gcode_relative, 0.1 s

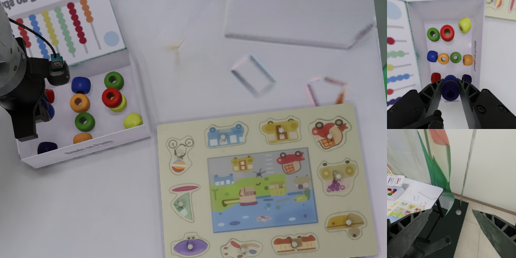R 354 -396 328, 75 31 -58, 38 -92 0, 78. L 408 338 69, 0 0 -100, -97 -24 0, 27. Camera 154 6 858, 27 13 -95, 4 -99 -12

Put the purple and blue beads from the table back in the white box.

T2 G91 G1 X-0.1 Y0.2 Z-8.9 A0.0 B0.0 C0.0 S16.6
